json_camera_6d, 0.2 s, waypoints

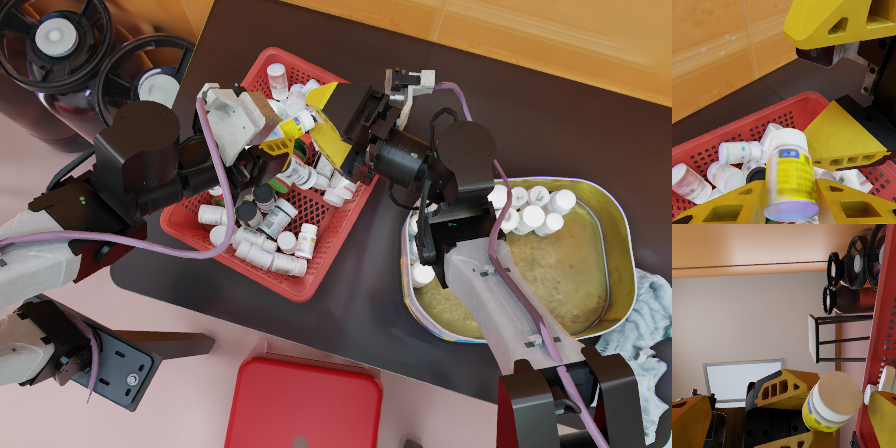R -21 -125 627, -88 -47 12, 0 24 97, 80. L -67 -108 640, 77 -41 49, 55 81 -18, 24. Camera 768, 1 -21 -98
{"right": {"position": [-0.021, -0.125, 0.627], "rotation": [0.483, -0.849, 0.212, -0.001, 0.242, 0.970], "gripper": 0.080}, "left": {"position": [-0.067, -0.108, 0.640], "rotation": [0.327, -0.412, -0.851, 0.551, 0.815, -0.182], "gripper": 0.024}}

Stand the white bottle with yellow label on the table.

{"right": {"position": [-0.029, -0.135, 0.631], "rotation": [0.497, -0.844, 0.202, -0.010, 0.227, 0.974], "gripper": 0.079}, "left": {"position": [-0.068, -0.116, 0.625], "rotation": [0.260, -0.378, -0.889, 0.580, 0.797, -0.169], "gripper": 0.019}}
